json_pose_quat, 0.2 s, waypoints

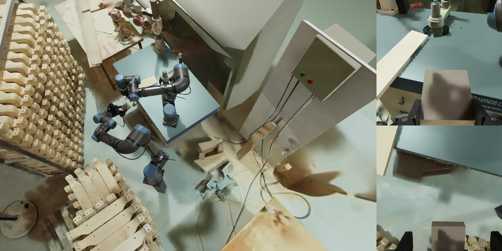R 381 -281 406, 0 0 -100, -90 43 0, 88. L 416 -209 326, -35 -74 -58, -90 43 0, 61. Camera -404 615 2233, 10 -39 -92, -97 -24 0
{"right": {"position": [0.381, -0.281, 0.406], "rotation": [0.001, -0.533, 0.846, 0.000], "gripper": 0.088}, "left": {"position": [0.416, -0.209, 0.326], "rotation": [0.389, 0.474, -0.752, 0.244], "gripper": 0.061}}

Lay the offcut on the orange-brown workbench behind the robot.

{"right": {"position": [0.381, -0.281, 0.405], "rotation": [-0.001, -0.533, 0.846, 0.001]}, "left": {"position": [0.395, -0.209, 0.331], "rotation": [0.382, 0.464, -0.762, 0.244], "gripper": 0.020}}
